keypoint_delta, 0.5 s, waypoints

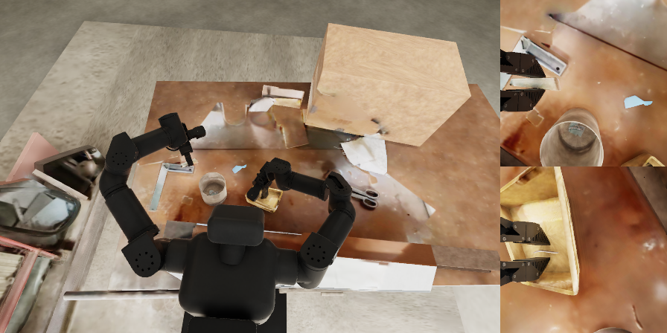R 85 1280 576, 0 100 0, -82 0 57, 22. L -276 1128 682, 0 100 0, 43 0 -90, 19. Camera 1297, 2 86 51, 100 -2 0

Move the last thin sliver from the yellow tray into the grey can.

R499500501482499511519499487 L500500499492500519509500484
